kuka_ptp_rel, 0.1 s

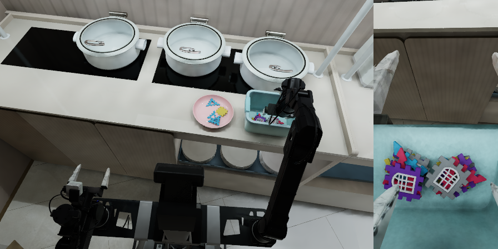R joints -8 129 -118 58 1 -2, 460 -389 78, 34 -2 -94, -8 -100 0, 99. L joints -1 2 1 -1 -1 2, 134 330 112, 100 -1 -6, -1 -100 -6, 99. Camera -120 -27 894, 52 3 -85, 8 -100 1

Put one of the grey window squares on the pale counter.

R: PTP_REL {A1 0.12, A2 0.18, A3 -0.12, A4 0.06, A5 -0.09, A6 0.40}
R: GRIP(95.2)
